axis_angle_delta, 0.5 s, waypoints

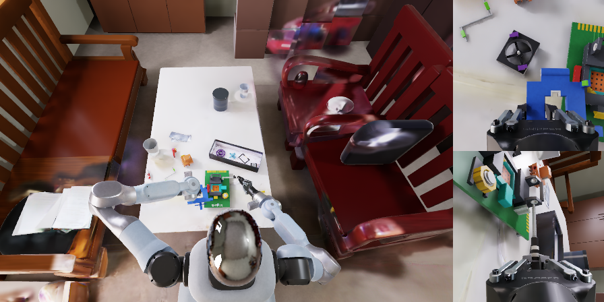R 544 -88 63, 80 49 -34, 39 0 92, 13. L 426 182 85, 23 3 -97, 15 -99 0, 30. Camera -90 32 1383, 53 -3 -85, -3 -100 2

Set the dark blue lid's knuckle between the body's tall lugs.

right position: 0.0 0.0 0.0; gripper: 0.0
left position: 3.3 -6.6 1.1; rotation: -0.02 0.06 -1.00 6.6; gripper: 0.0
